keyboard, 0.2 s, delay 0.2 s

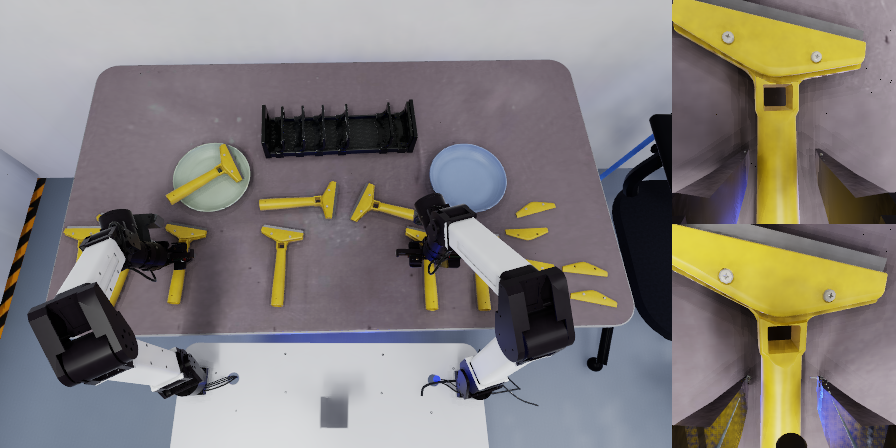R 229 950 254, 5 100 -5, 100 -5 -3, 42. L -368 946 263, 27 94 20, 96 -27 -3, 41. Camera 964, 0 94 35, 100 0 0

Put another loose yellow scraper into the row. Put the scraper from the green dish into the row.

R> a2 r28 w3 q2 x1 L> d1 r23 w4 e1 j1
